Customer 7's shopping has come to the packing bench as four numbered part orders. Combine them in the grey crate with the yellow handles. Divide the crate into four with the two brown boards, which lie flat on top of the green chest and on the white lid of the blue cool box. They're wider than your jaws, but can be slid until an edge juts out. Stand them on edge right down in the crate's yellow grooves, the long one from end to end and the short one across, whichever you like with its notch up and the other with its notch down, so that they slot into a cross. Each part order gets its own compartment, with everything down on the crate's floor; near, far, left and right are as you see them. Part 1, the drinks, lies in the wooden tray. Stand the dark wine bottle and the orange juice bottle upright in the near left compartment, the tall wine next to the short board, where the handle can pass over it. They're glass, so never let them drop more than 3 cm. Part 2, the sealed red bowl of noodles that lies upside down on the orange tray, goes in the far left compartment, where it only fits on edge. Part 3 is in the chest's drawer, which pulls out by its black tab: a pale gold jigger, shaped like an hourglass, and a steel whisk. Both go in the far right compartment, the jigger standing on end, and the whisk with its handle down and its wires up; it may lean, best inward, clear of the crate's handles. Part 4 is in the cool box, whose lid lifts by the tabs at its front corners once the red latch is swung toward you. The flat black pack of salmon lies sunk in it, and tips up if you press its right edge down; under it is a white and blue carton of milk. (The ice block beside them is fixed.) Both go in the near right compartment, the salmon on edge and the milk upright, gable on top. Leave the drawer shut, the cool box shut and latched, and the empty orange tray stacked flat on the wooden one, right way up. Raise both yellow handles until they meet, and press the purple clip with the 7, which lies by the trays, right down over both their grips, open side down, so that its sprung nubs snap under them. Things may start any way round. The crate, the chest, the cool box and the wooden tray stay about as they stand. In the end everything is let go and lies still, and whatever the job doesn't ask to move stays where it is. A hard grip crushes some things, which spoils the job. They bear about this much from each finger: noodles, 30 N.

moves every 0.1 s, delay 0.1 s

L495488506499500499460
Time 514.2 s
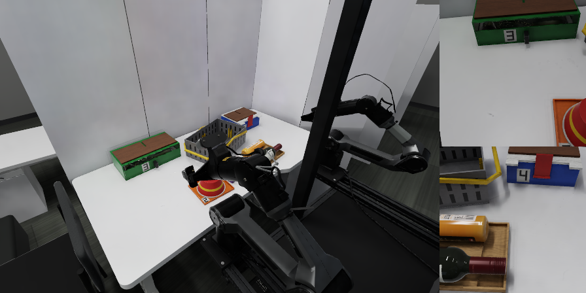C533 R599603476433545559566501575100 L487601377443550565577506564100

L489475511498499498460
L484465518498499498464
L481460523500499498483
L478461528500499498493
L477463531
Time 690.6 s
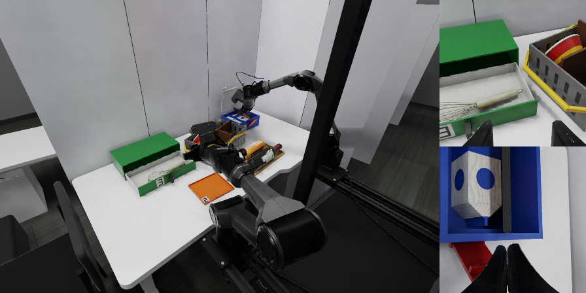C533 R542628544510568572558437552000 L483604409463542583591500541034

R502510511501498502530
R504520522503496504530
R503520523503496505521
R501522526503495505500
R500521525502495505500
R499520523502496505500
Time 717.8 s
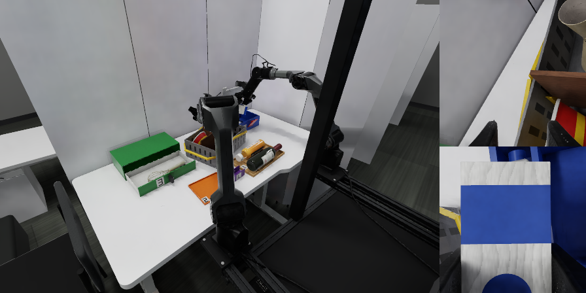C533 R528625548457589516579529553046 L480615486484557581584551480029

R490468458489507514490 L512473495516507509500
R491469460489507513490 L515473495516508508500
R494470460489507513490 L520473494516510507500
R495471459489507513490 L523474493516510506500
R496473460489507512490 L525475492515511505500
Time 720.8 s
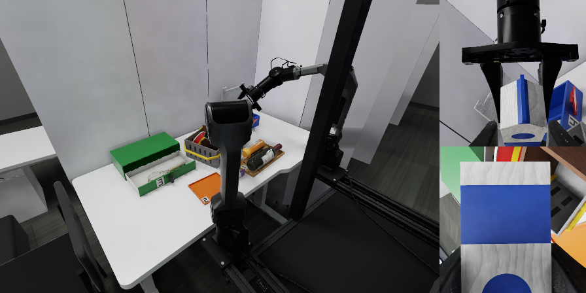C533 R521603488423561482563573473046 L520592460537503593562574473029

R499494498
R499493498
R499494498
R499495498
R499497499
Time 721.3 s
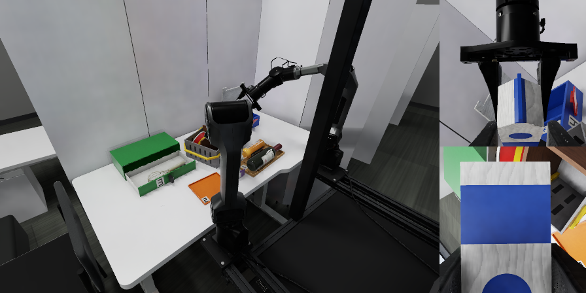C533 R521602488422560482562573472046 L520591460537503593562574473029

hold
hold
hold
L504500514500500499500
L508500524
L509498529500500498500
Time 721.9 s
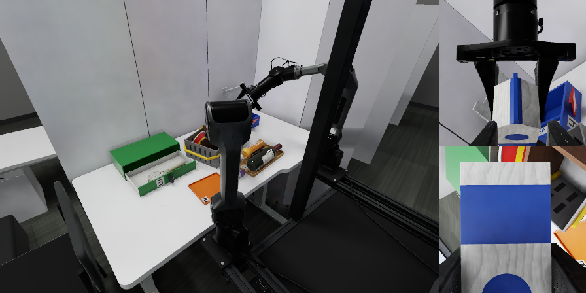C533 R521601488422560482562573472046 L521592461538503593562574472029

L505498521
L503499518
L503500517
L504500517
L503501515
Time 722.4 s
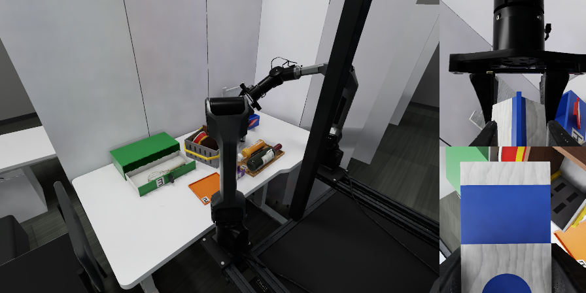C533 R521601488422559482562573472046 L524591470538502592563572472029

L502501512
L501500511
L501500511
L501500511
L501500510
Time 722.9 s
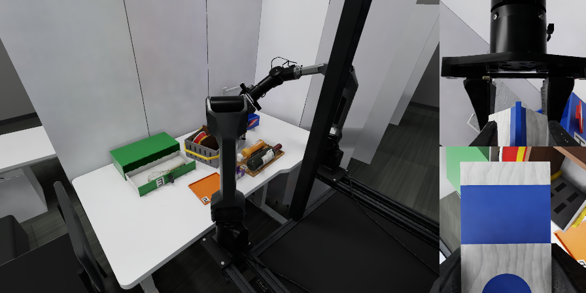C533 R521601488422559482562573472046 L526592474538502592563572472029

L500500507
L499500504
L499500502
L499500502
L498500502
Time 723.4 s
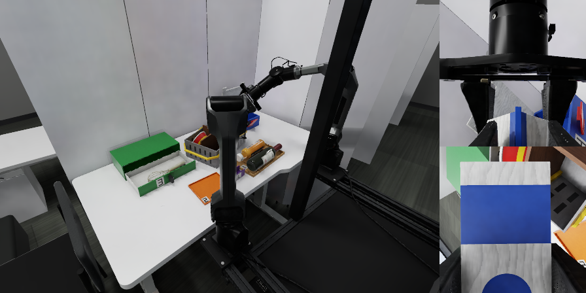C533 R521601488422559482562573472046 L527592476538502592563573472029

L498500502
L498500502
hold
L499500501500499500471
L500500500500499500471
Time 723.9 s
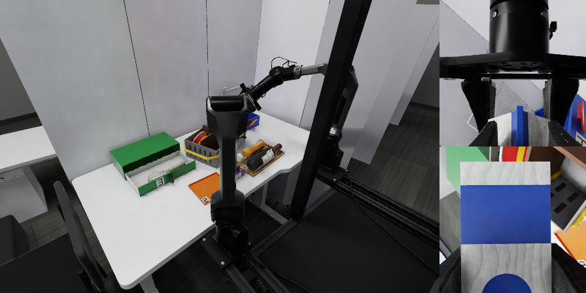C533 R521601488422559482562573472046 L526592476537503593563573472023

L500500500500500500484
hold
hold
hold
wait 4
R500500499500500500520
